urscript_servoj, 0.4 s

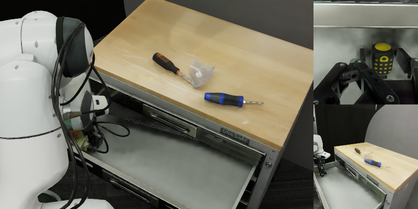R joints 40 36 -3 -132 3 167 33, 402 293 -193, -1 -2 -100, -2 100 -2, 53. Camera -143 -313 889, 57 35 -74, 52 -85 0
servoj([0.6993, 0.6226, -0.0602, -2.3037, 0.0484, 2.9138, 0.5815])
rq_move(102)

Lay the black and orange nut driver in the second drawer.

servoj([0.7073, 0.6318, -0.0641, -2.2784, 0.0483, 2.8891, 0.5956])
rq_move(104)
